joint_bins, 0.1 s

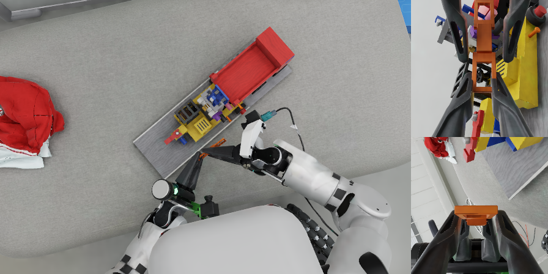R joints -27 -35 49 -6 124 -21 20, 252 -24 98, 31 82 -48, -31 -39 -87, 26. L joints -11 20 -50 5 45 20 -2, 239 6 93, 77 -63 -2, -32 -36 -88, 14. Camera 204 9 1023, 9 -3 -100, -22 -97 1

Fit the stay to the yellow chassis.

128 128 128 128 128 128 128 0 128 128 128 128 128 128 128 0
